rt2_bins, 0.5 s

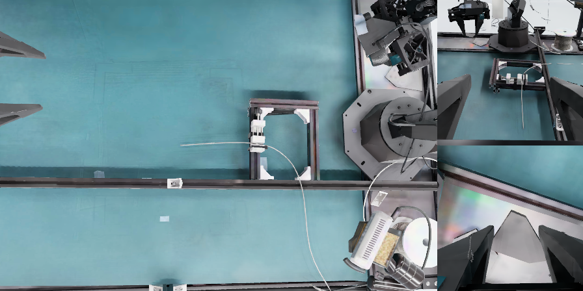R 171 -431 87, 2 0 -100, 93 36 2, 36. L 4 184 299, 2 -100 -4, -100 -2 1, 64. Camera -162 3 810, 16 -13 -98, 0 -99 13

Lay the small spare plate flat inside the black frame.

0 73 219 145 130 127 142 200 128 128 128 128 128 128 0
